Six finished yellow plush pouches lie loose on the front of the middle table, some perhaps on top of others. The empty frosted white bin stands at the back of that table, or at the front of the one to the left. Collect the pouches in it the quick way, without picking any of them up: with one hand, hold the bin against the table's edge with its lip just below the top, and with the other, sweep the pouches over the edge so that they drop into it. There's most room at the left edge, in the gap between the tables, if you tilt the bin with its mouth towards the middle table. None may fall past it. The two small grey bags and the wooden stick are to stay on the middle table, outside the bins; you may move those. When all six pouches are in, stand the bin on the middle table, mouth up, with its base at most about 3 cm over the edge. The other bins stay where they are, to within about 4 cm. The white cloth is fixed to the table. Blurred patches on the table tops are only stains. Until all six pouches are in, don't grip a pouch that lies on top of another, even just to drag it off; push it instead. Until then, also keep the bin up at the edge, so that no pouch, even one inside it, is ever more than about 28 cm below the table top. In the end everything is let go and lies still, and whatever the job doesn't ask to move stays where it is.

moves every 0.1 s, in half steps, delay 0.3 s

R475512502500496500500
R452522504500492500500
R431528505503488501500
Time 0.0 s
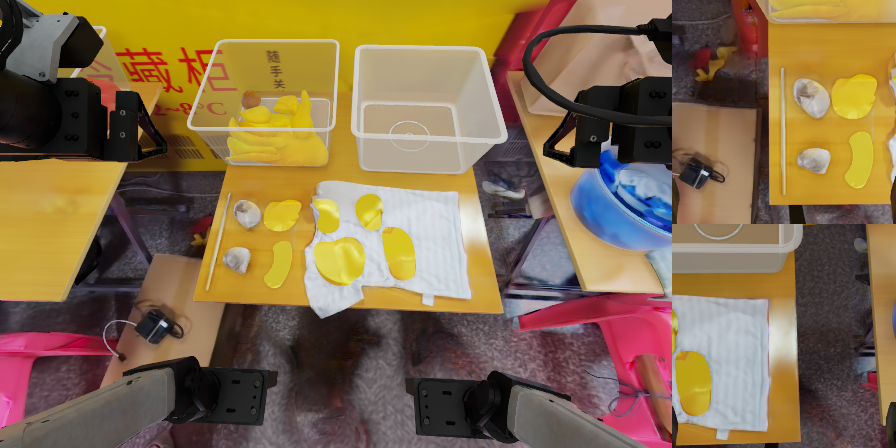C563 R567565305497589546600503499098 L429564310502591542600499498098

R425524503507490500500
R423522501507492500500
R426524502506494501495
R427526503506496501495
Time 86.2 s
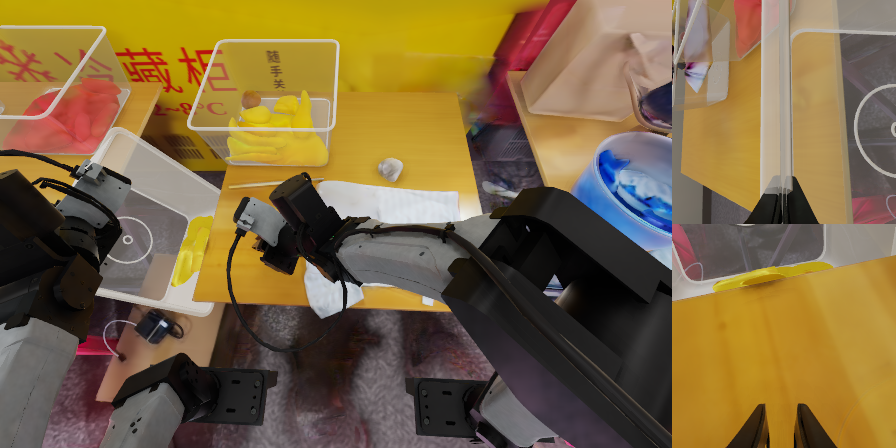C563 R454629302424563514521503598015 L392591302432547557555584497003

R412522521503500505500
R417520520504500507500
R436522516504502507500
R454526514503502505500
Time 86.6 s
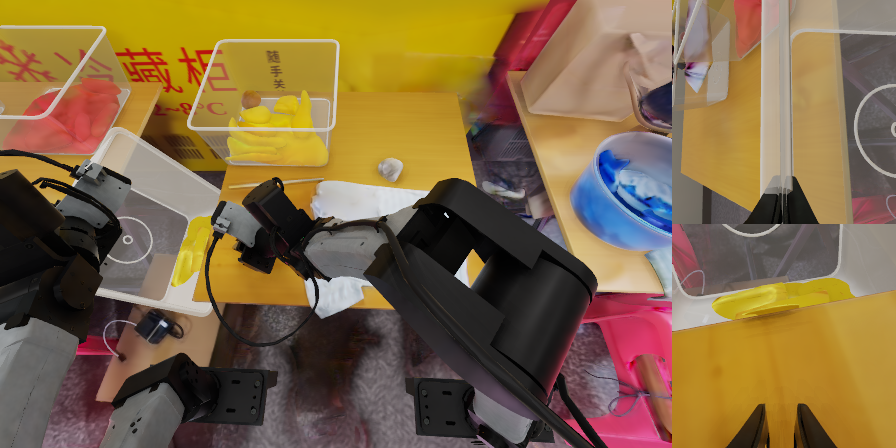C563 R442634304422562512518503598015 L392591302432547557555584497003

R457516515
R455506516504500502500
R449504510502500503500
R447504507503500505500
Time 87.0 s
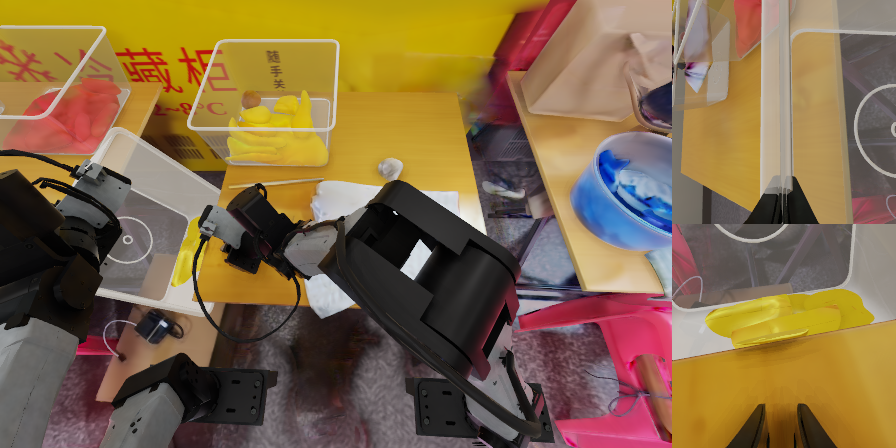C563 R435639305421560512517502599015 L392591302432547557555584497003

R438508505
R433510504502502506500
R426512504502502506500
R426514504501504504500
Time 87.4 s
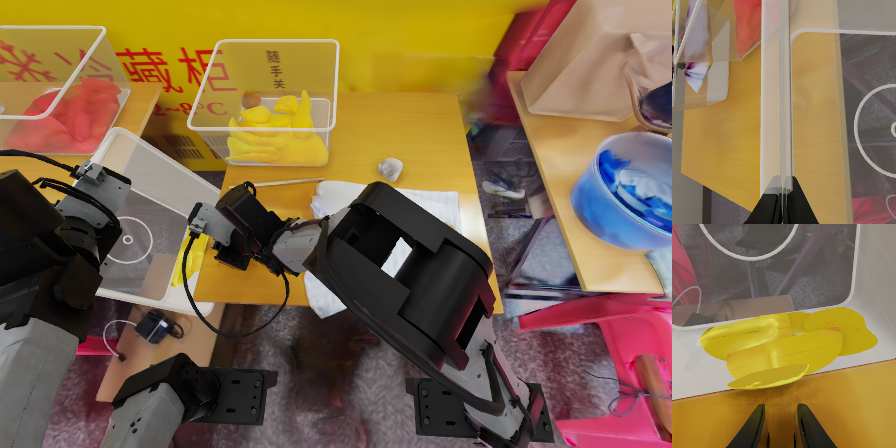C563 R429639307420558512515501599015 L392591302432547557555584497003

R426514504501504504500
R428510505501504504500
R441508506501504504500
R453504505
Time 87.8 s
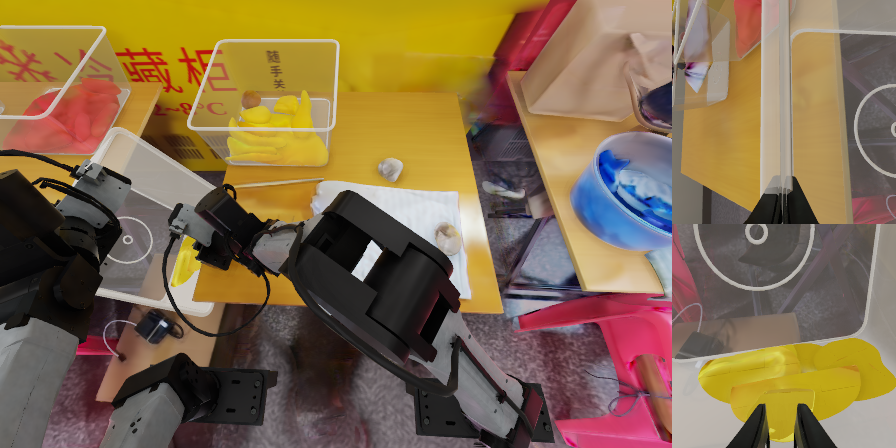C563 R418640307418555511514501599015 L392591302432547557555584497003

R486470505502506499500
R512436504501506497500
R544406501499508488500
R567380503500510486500
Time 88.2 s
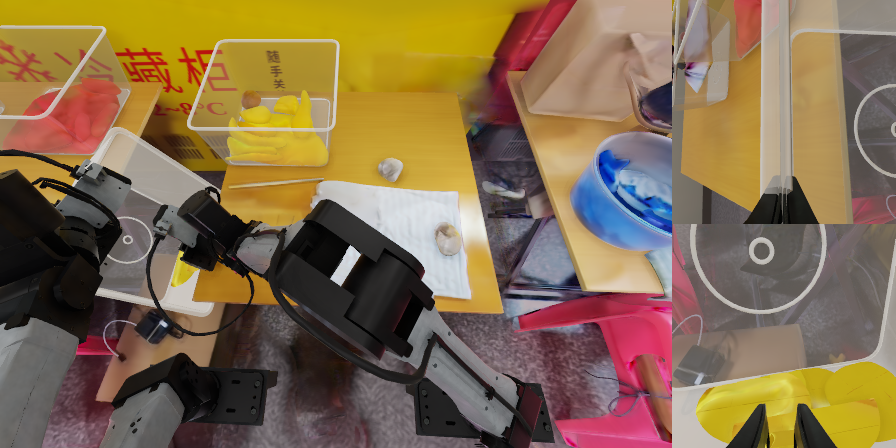C563 R411642307417555511514501599015 L392591302432547557555584497003

R559374506506510491500
R550388517508510494500
R537430516508508494500
R529462511507506493500
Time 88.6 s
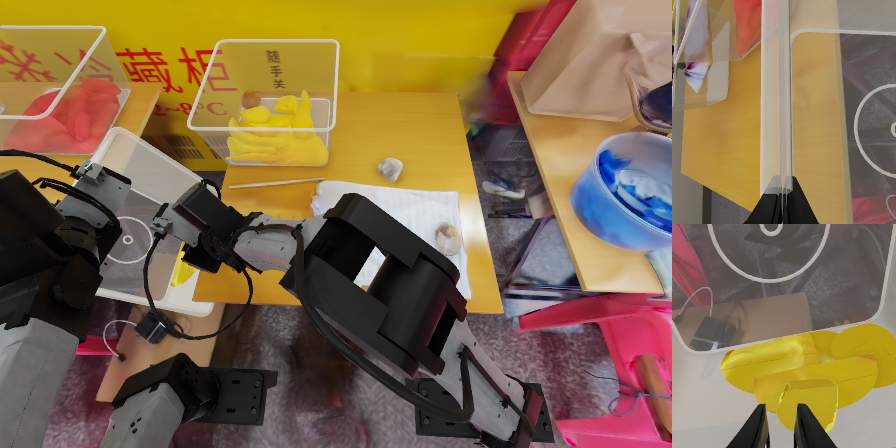C563 R420634303425565509517506598015 L392591302432547557555584497003

R516476509508504497500
R507474510509502499500
R503470512509502503500
R501466512509502503500
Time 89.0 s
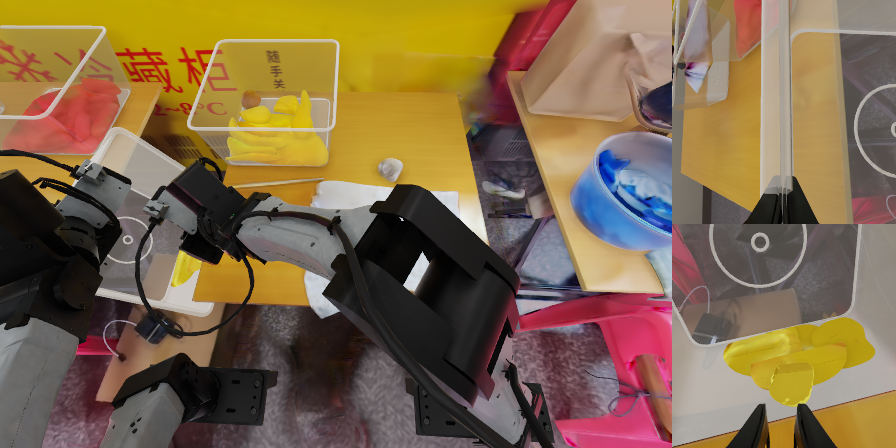C563 R426625304428569511520505598015 L392591302432547557555584497003

R499466513509502503500
R499464513511502505500
R498468511508502504500
R498478508505500504500
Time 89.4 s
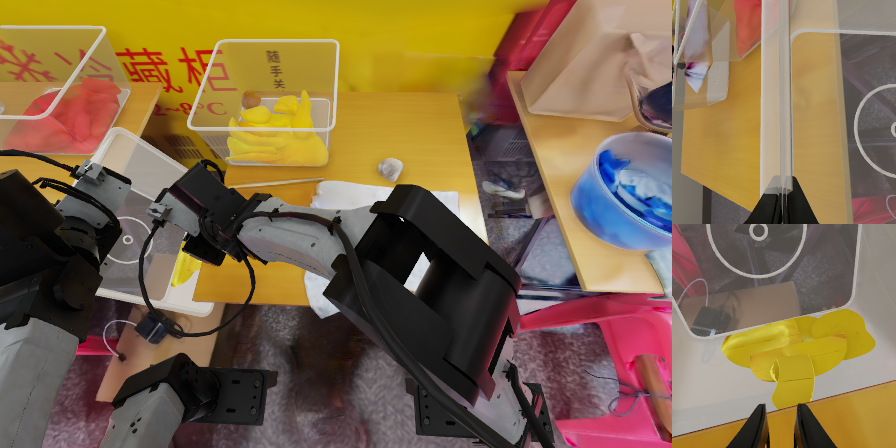C563 R427626304429570511520505598015 L392591302432547557555584497003

R499492506
hold
hold
hold
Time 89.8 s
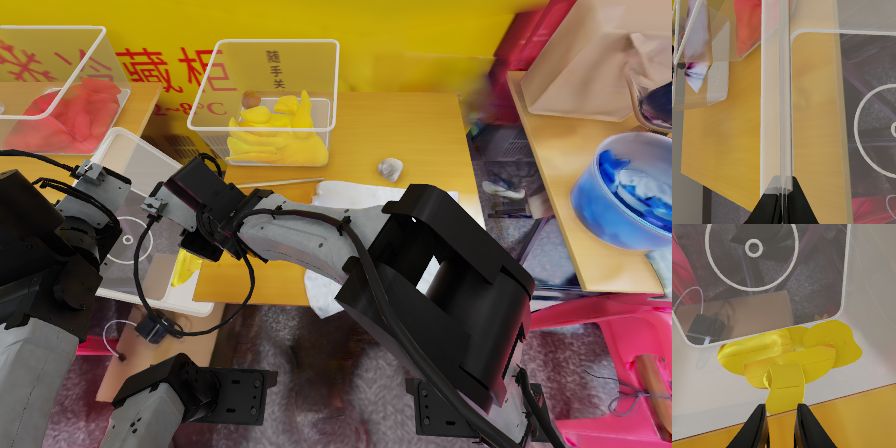C563 R427622305428568514521502598015 L392591302432547557555584497003

hold
hold
hold
R525500498 L497490499501500504497
R551500497 L496482501500500507497
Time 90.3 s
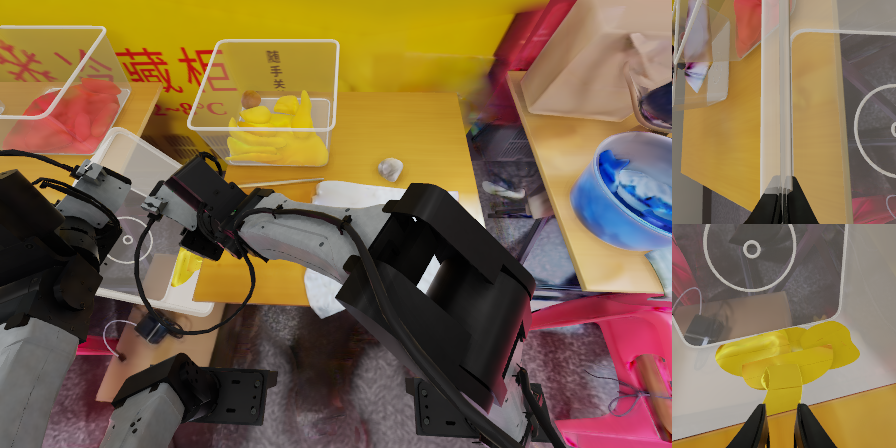C563 R427622305428568514521501598015 L392591302432547557555584497003

R580500494 L488462501500500507497
R586496492497500499500 L479442502500500507497
R586496488 L472426502501500509497
R585500483496500498500 L466416504503500508497
R586504481 L463412503504498507497
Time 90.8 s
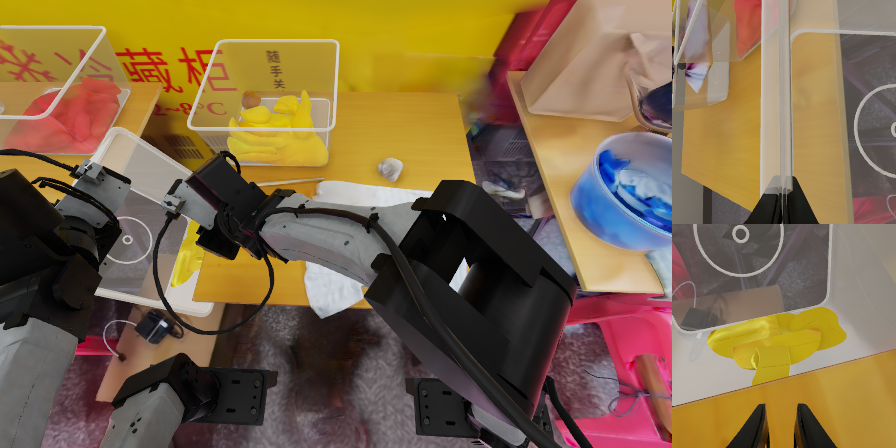C563 R435622306428568516523501597015 L392590302432547557554584496003

R584504482496502498500 L458402502506496508497
R585504483496504498507 L451380499509494513497
R585504483495506496507 L445354496512494521496
R556506484 L446354495513492530495
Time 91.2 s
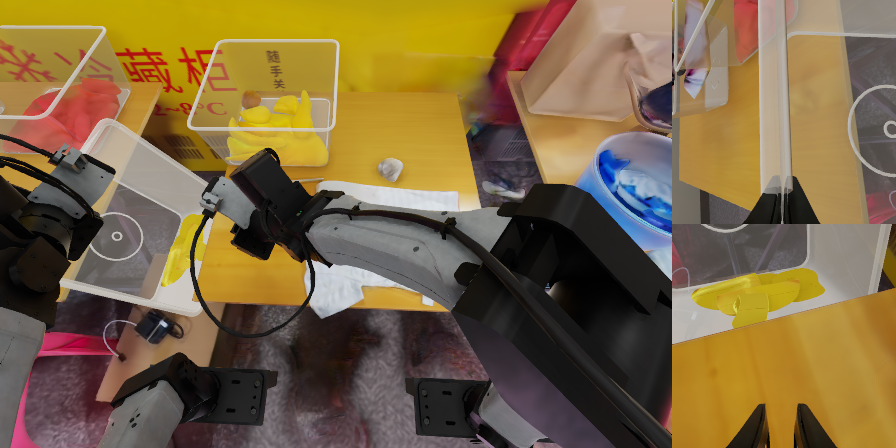C563 R450620306429568518526501597015 L390586303436552557558581492004

R526508485 L449354493514492539494
R510518483493496497500 L449356489515488543494
R537520480492498496500 L455392480510486525500
R565518478491504494508 L463434477498488511500
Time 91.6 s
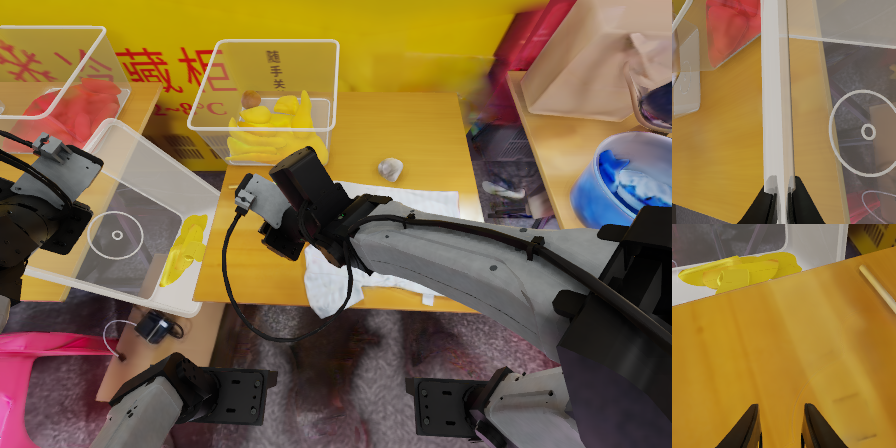C563 R462618306430568522530500595021 L388583305442557558564576489006

R586512481491508494508 L459440475491486508500
R587504482492510496500 L460438476492484510500
R588508479492510496508 L473444475492484510497
R586512478491510494508 L484452472493484507497
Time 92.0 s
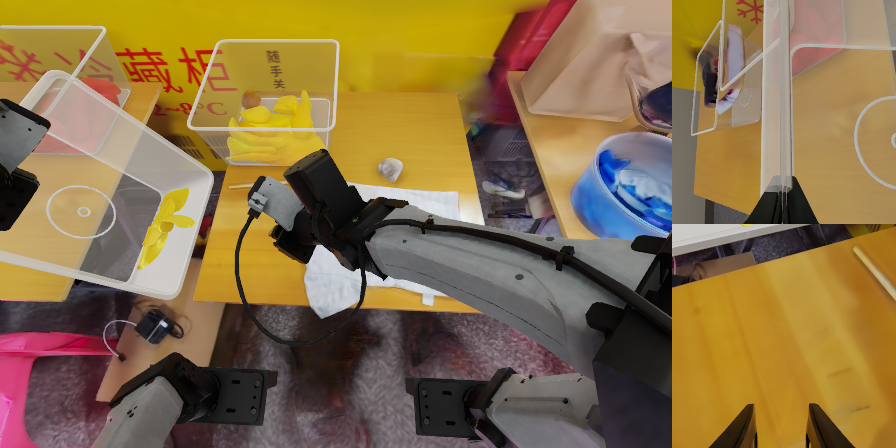C563 R468618305432569523533500595027 L385565306438546563557582496003

R586514478491508494500 L493460471492484503497
R585514479491508494507 L506470474493482500497
R585514479491508494507 L522476475494484499497
R582512478492508496500 L528480474494482499497
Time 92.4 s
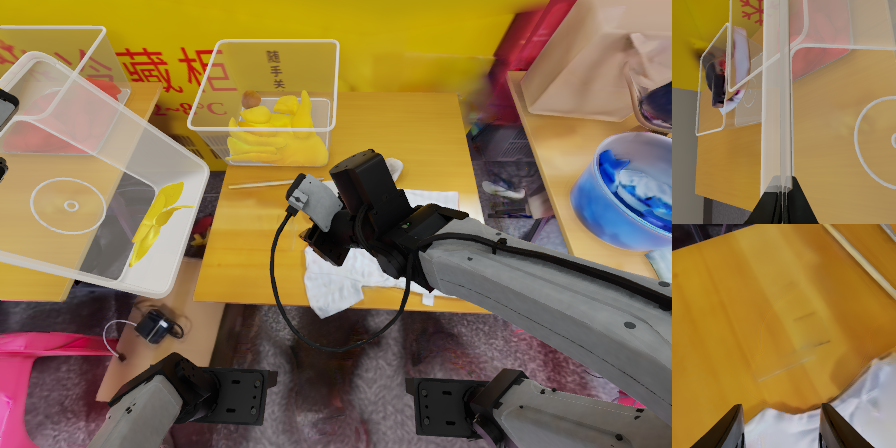C563 R483616305435571528541501591036 L386558306439548563558581495003

R582512478492508496508 L531480467497478499497
R583512476491508497508 L530472463498474501497
R581514477491506497500 L529470461501474502497
R579514478491506497508 L525472462501472502497
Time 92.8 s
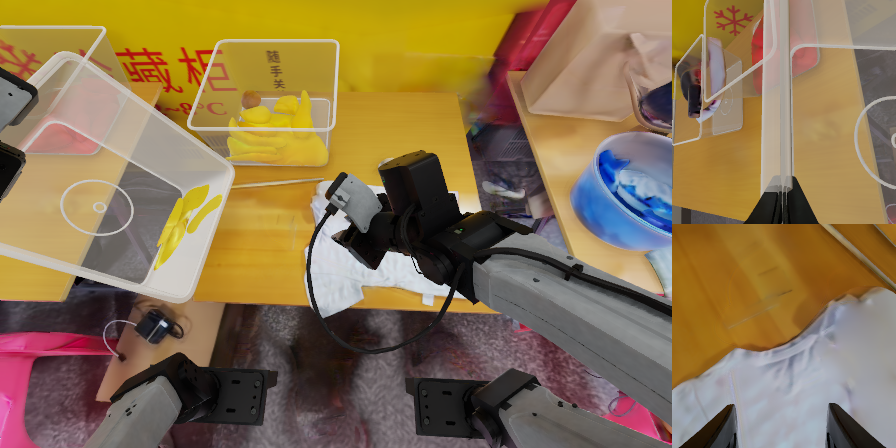C563 R499615304440573533549501587044 L395558307446555564565575489003

R576514477491504497508 L523476463501472502497
R575512476492504498500 L523480465501470502497
R574512477493504497507 L519482468503470501497
R574512477493504497507 L517484472504470499497
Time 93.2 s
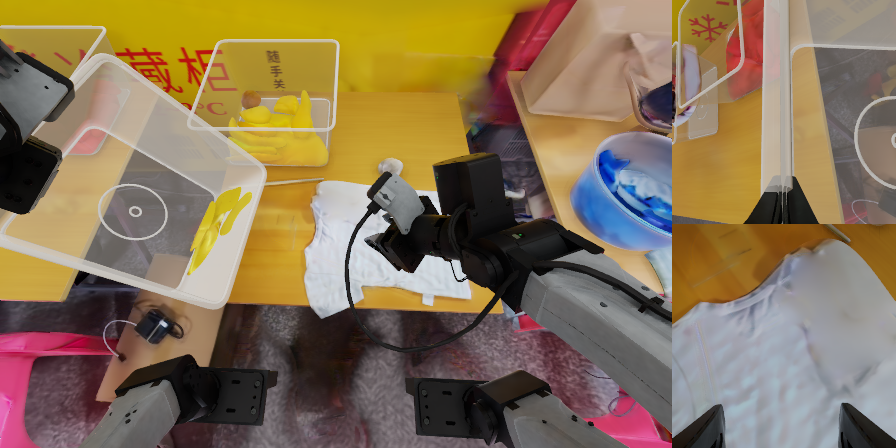C563 R514615303445575537557501582056 L408558305452561563571569487003

R572512478493504497500 L515488476504470499497
R560510481493502500500 L522498478503470498497
R548506485496498501500 L528506481501472494497
R528502488 L514500485503472498497
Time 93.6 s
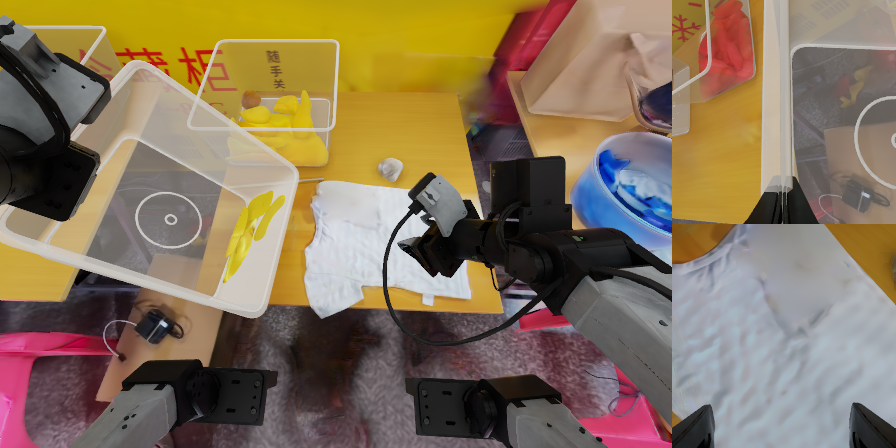C563 R530614301451578540564501577064 L420559303457566562577562486003

R515498494499494503506 L513502491508470497497
R508496497501494504506 L519506492508472497497
R503494498499496506500 L513506494507474500497
R497494499499496506500 L517514496506476498497
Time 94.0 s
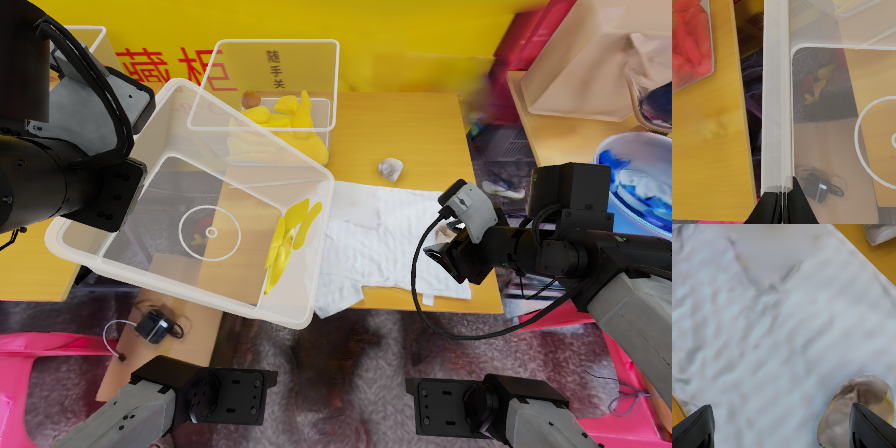C563 R539616299455580540567501574065 L432563300465573558584553485003

R493494500499496506500 L519522497507476496497
R493494500499496506500 L509522496504478499497
R493494500497496507500 L487548499502478496497
R491494501497496507500 L469572501500480493497
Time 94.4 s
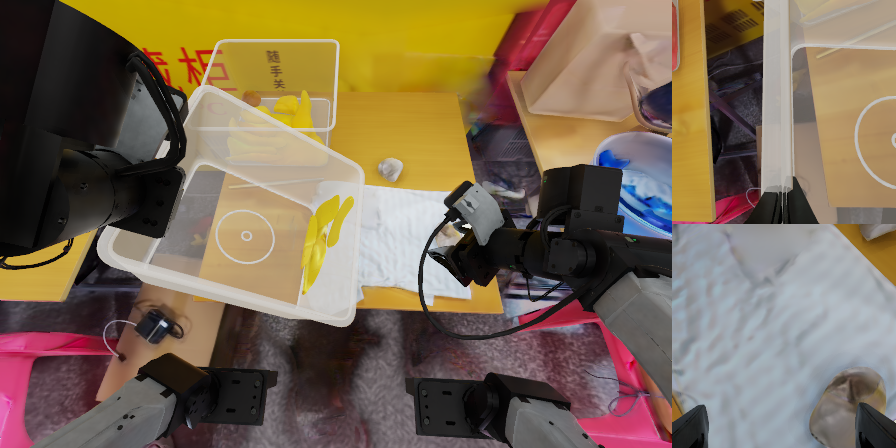C563 R541616299455580540567501574069 L442566299472577557590543487003

R492494503 L466558499501486497497
R494498502 L443550495498488494497
L427550499500490490497
L414558498498494487497
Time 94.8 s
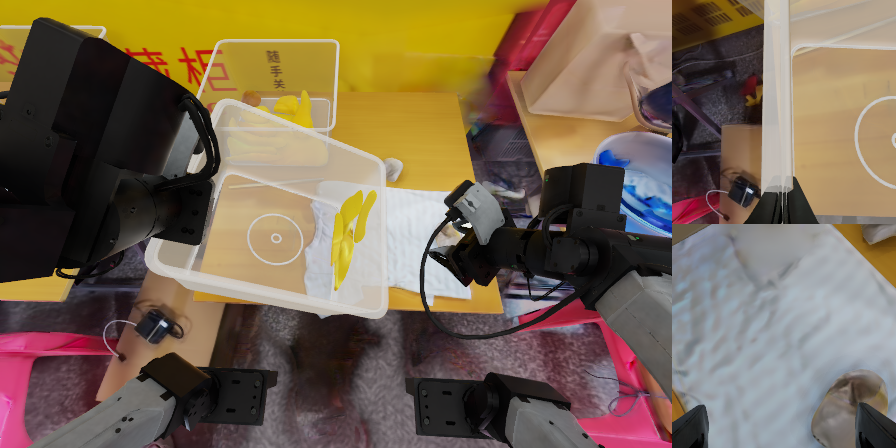C563 R541615299453579540566502575069 L446575299479580556595531491003

L418568493494502487497
L432576493492510484497
L445578494491514480497
L454578493493516478497
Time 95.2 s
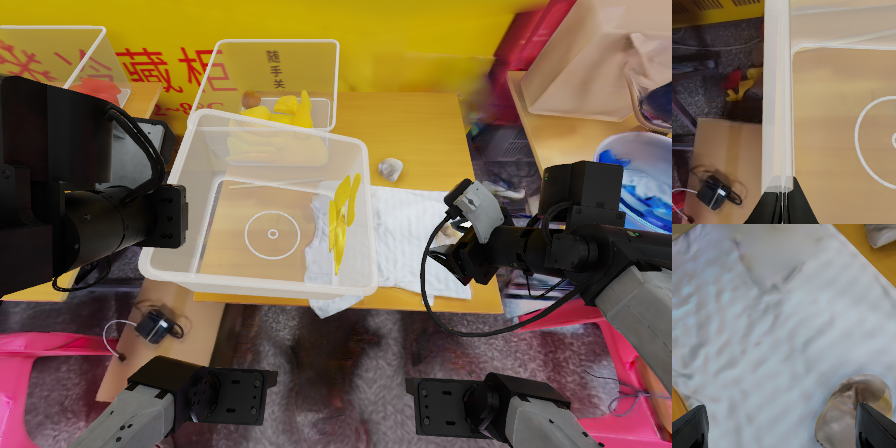C563 R540615299452578539566503575069 L436582299485581557599517502003

L461576495493516476497
L468576495493516476497
L474576494494514477497
L483568492495514479497
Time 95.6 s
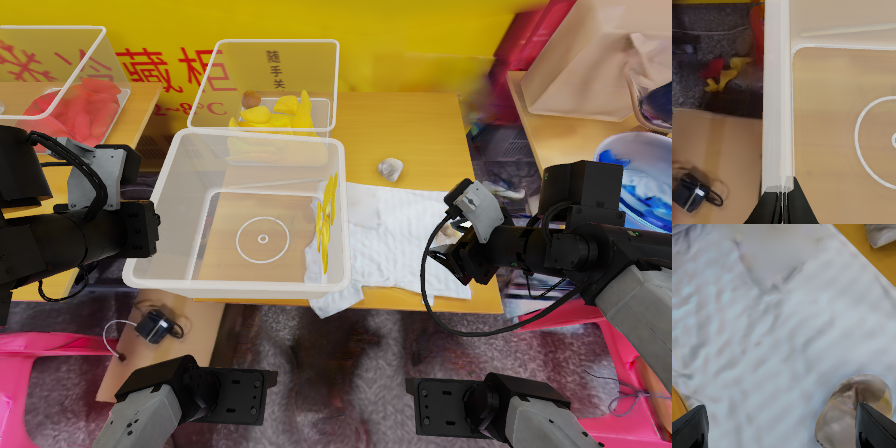C563 R540615299452579539566503575069 L425593299496583556600502504003

L486560490497512481497
L493544490497510488540
L498532489496508493540
L497530485493504500530
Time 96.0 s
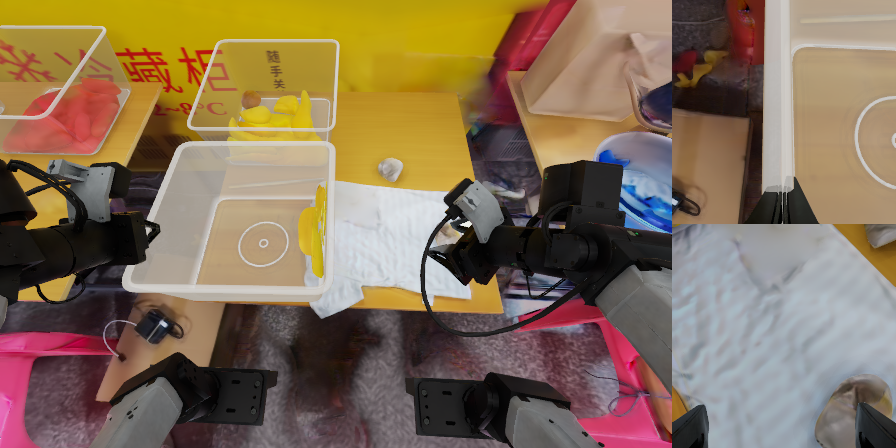C563 R540615299452579539566503575069 L420602300509583556599489501003

L487536480487500506506
L482538476486498507500
L480540475485498510500
L483536478485498510500
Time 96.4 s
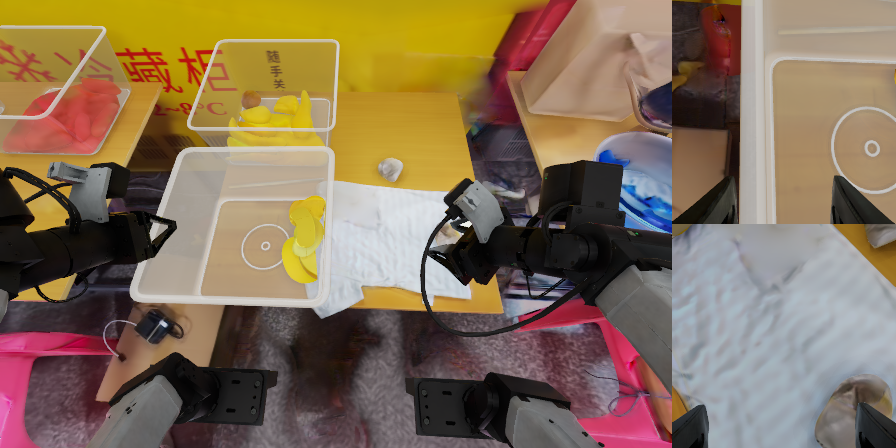C563 R540615299452579539566503575069 L421602301518579559598481496046

L486528483488498508500
L488516489492498506500
L493510493495498503500
L494484485
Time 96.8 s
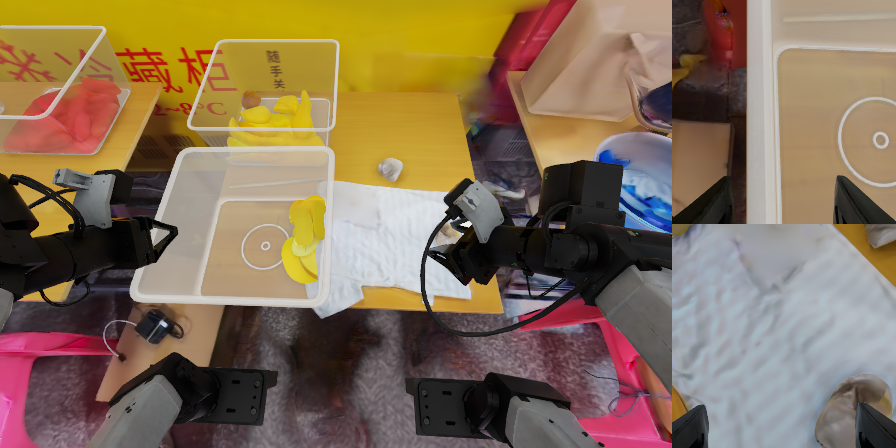C563 R540615299452579539566503575069 L420605300517581557598482496047

L494460473
L488426475504500502506
L479398487513504508506
L481398493516506509500
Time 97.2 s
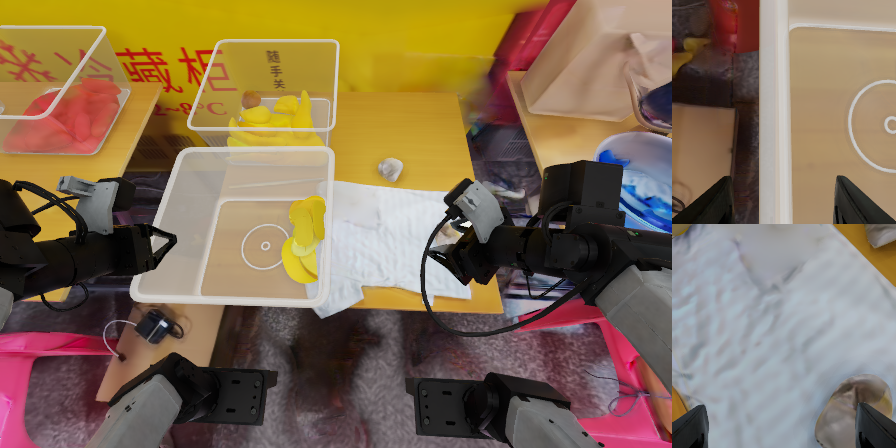C563 R540615299452579539566503575069 L420607296516584551598482499047

L489424502517506508500
L493436504515506504517
L497440502511506502517
L493436504514504503508
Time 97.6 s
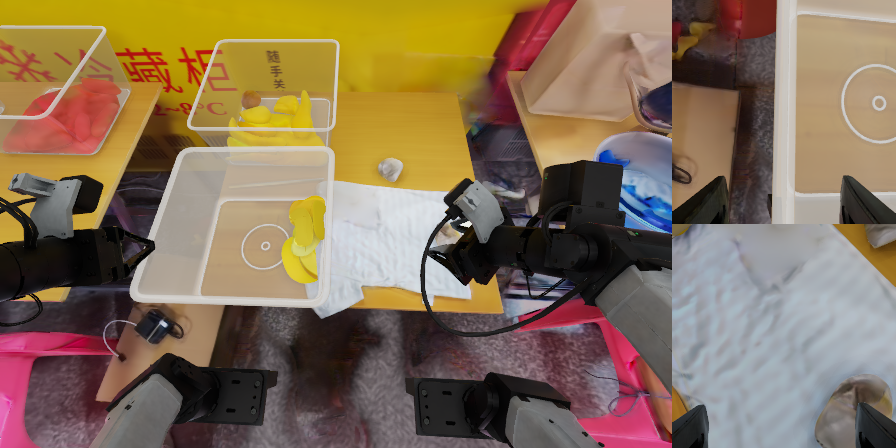C563 R540615299452579539566503575069 L417597291514586550599483501052

L494444509514504503500
L496452508511504502500
L498456508510504500500
L498458508510504500500
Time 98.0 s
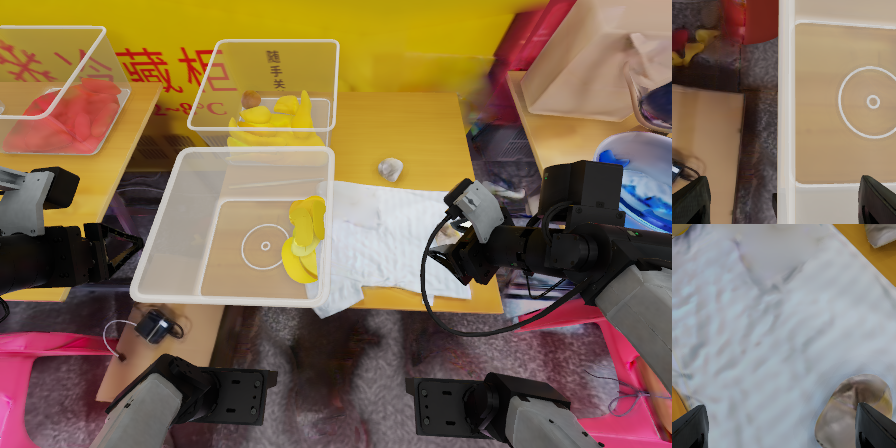C563 R540615299452579539566503575069 L415591289514585551599484500069

L498458508510502500500
L498458508510502500500
L498462508510502500500
L500468510510502500500
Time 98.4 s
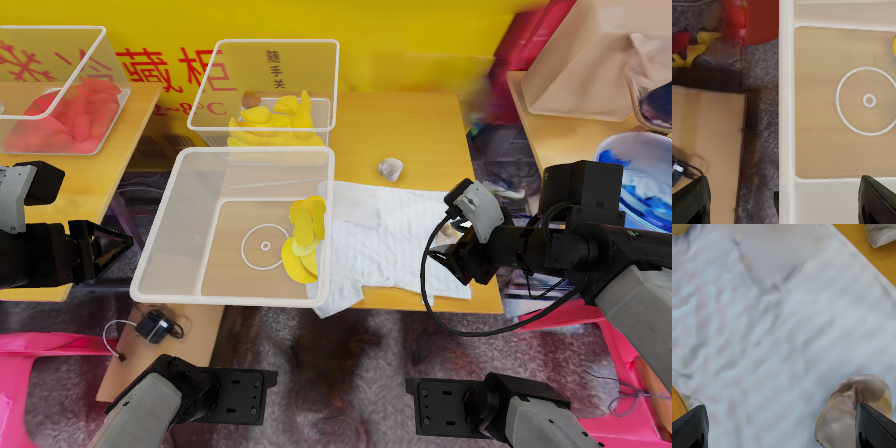C563 R540615299452579539566503575069 L415587288514585551599484499069

L501474512512502499500
L503476512512502499500
L503476512510502500500
L503476512510502500500
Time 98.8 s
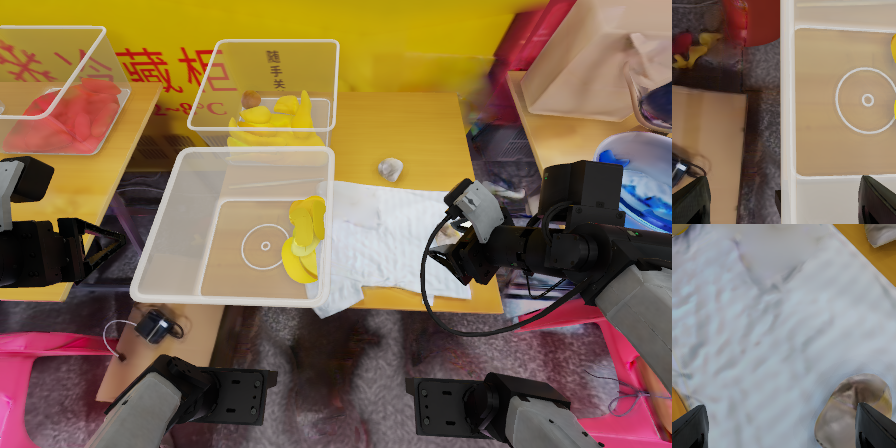C563 R540615299452579539566503575069 L414585288514585551599484499069

L502480511509502499500
L503488508
L502494503
hold
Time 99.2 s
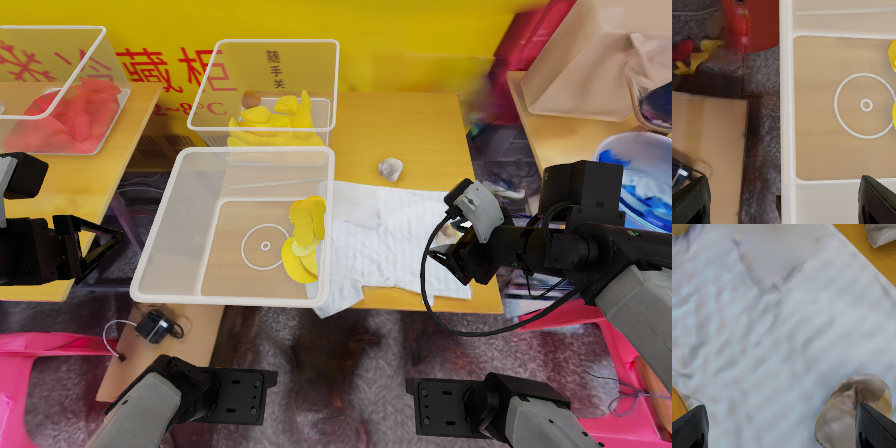C563 R540615299452579539566503575069 L414583289514584553599485498069

hold
hold
hold
hold
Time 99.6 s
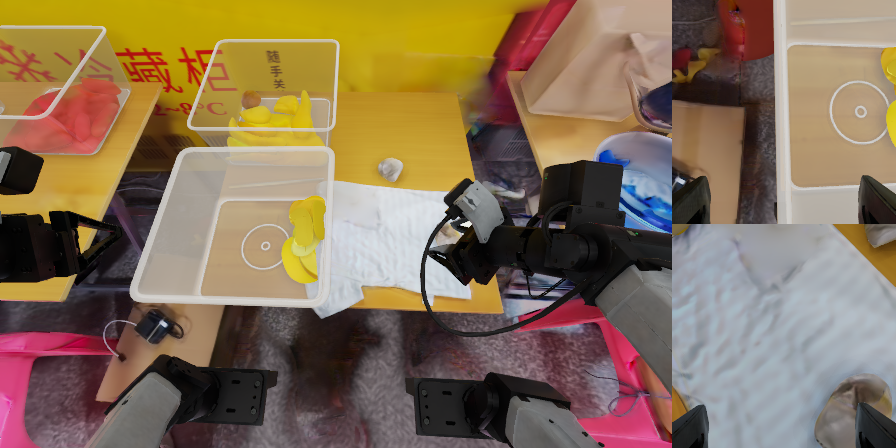C563 R540615299452579539566503575069 L415582289515582555599484497069

hold
hold
hold
hold
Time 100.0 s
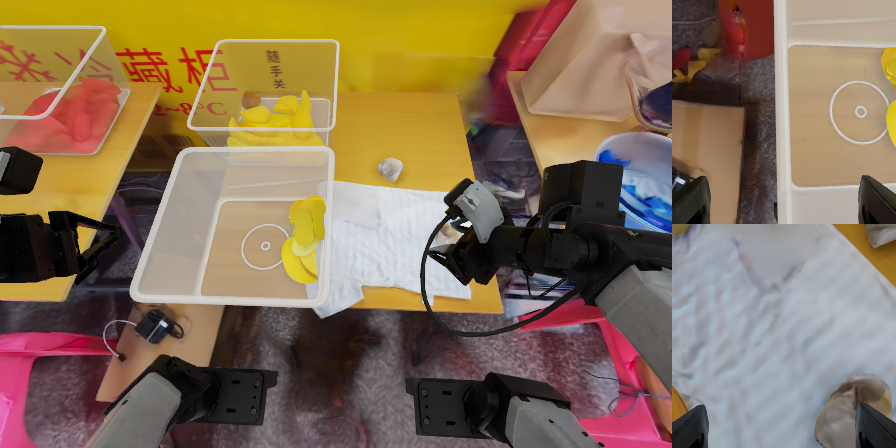C563 R540615299452579539566503575069 L414582289515582555599484497069

hold
hold
hold
hold
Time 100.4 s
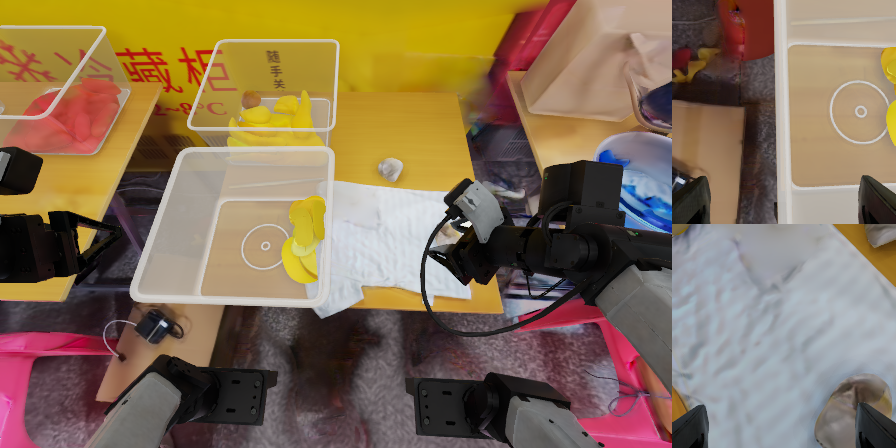C563 R540615299452579539566503575069 L414582289515582555599484497069

hold
hold
hold
hold
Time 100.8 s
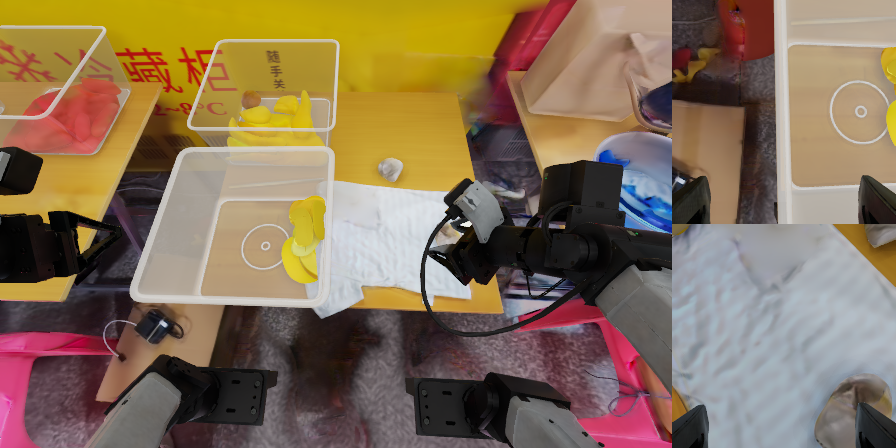C563 R540615299452579539566503575069 L414582289515582555599484497069

done
